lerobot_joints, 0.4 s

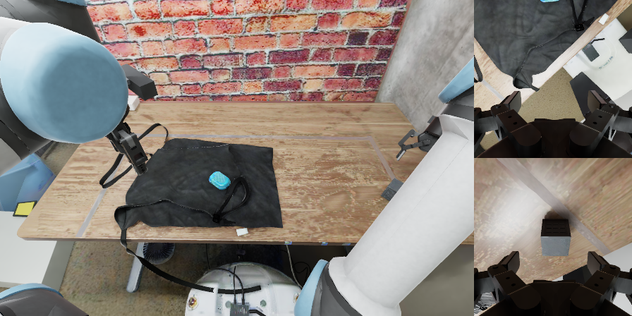R joints -223 -59 83 -86 -89 2, 495 -523 115, -33 34 -88, -71 -70 0, 85. L joints -205 -117 115 -88 -89 18, 331 249 325, 0 1 -100, -68 -73 -1, 85. Camera 28 20 654, 68 2 -73, 2 -100 -1
{"right_j1.pos": -223.1, "right_j2.pos": -58.6, "right_j3.pos": 83.4, "right_j4.pos": -86.2, "right_j5.pos": -88.8, "right_j6.pos": 2.0, "right_grip.pos": 100, "left_j1.pos": -204.8, "left_j2.pos": -116.7, "left_j3.pos": 115.0, "left_j4.pos": -88.3, "left_j5.pos": -89.4, "left_j6.pos": 18.3, "left_grip.pos": 100}

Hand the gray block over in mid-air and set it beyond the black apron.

{"right_j1.pos": -223.5, "right_j2.pos": -56.1, "right_j3.pos": 81.3, "right_j4.pos": -85.1, "right_j5.pos": -88.9, "right_j6.pos": 1.9, "right_grip.pos": 100, "left_j1.pos": -204.8, "left_j2.pos": -116.7, "left_j3.pos": 115.0, "left_j4.pos": -88.3, "left_j5.pos": -89.4, "left_j6.pos": 18.3, "left_grip.pos": 100}
